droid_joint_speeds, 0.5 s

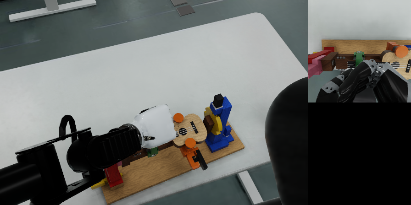R joints 45 -65 9 76 -104 -6 30, 362 -315 38, -31 46 -83, 82 57 0, 34, tips -46 121 179, -51 177 197, -52 124 145, -72 130 134, -91 136 124. L joints -84 44 4 -114 130 -12 -2, 359 76 166, 13 1 -99, 15 -99 1, 26, tips 52 113 185, 55 175 196, 55 125 144, 76 130 135, 96 133 126. Camera -14 172 858, 56 -15 -82, -26 -97 0

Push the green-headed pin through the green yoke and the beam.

[-0.04, 0.03, -0.02, 0.00, -0.03, -0.06, -0.04, 0.58, 0.000, 0.000, 0.000, 0.000, 0.000, 0.000, 0.000, 0.000, 0.000, 0.000, 0.000, 0.000, 0.000, 0.000, 0.000, 0.00, 0.00, 0.00, 0.00, 0.00, 0.00, 0.00, 0.65, 0.000, 0.000, 0.000, 0.000, 0.000, 0.000, 0.000, 0.000, 0.000, 0.000, 0.000, 0.000, 0.000, 0.000, 0.000]
